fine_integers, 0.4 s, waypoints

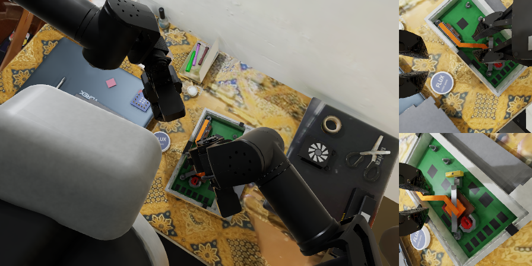R 322 -1 57, 20 32 -93, -84 54 0, 25. L 338 111 103, -12 -17 -98, -84 55 0, 20. Camera 110 -155 977, 26 19 -95, 60 -80 0
32228,-75,5702,-13380,24520,2612,2548,33840,11105,10295,14036,-25950,1462,1987

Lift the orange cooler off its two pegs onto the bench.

32594,-232,3802,-13287,24570,2421,2481,33853,11105,10293,14035,-25938,1460,2003
